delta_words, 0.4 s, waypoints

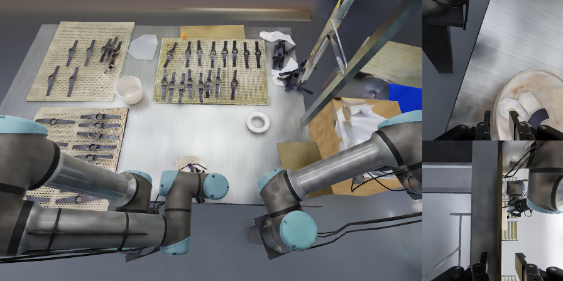R 508 963 299, -100 0 -4, 0 -100 0, 40. L -82 897 196, -30 93 22, -21 -29 93, 28. Camera 968, -1 91 41, 100 1 0

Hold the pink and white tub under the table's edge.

R right 69 away 4 tipaway 0 open 1 L right 23 up 71 near 17 tipaway 0 open 1
